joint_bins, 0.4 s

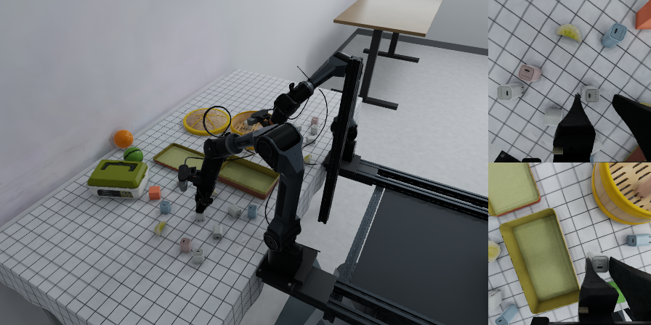R joints 54 91 -60 -23 55 88, 233 -87 92, 29 -10 -95, -34 -94 -1, 29. L joints -16 88 -50 19 45 -63, 300 268 70, 25 18 -95, 55 -83 -2, 55. Camera -213 932 875, 37 -70 -61, -88 -47 1

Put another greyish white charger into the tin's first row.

122 192 30 141 148 73 44 128 128 128 128 128 128 140
